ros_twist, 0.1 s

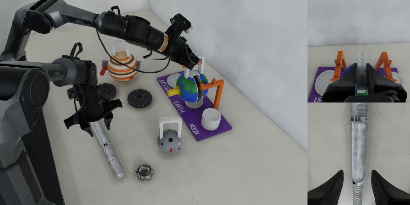R 189 -41 70, 4 1 -100, 100 2 4, 46. L 526 -22 204, 80 -6 -60, -7 -100 1, 14. Camera 126 -558 669, 31 64 -71, 89 -45 -1

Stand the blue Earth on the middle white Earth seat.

right_twist: {linear: {x: 0.000, y: 0.000, z: 0.000}, angular: {x: 0.00, y: 0.00, z: 0.00}}
right_gripper: {position: 0.046}
left_twist: {linear: {x: 0.025, y: -0.011, z: -0.033}, angular: {x: 0.00, y: 0.00, z: -0.02}}
left_gripper: {position: 0.000}
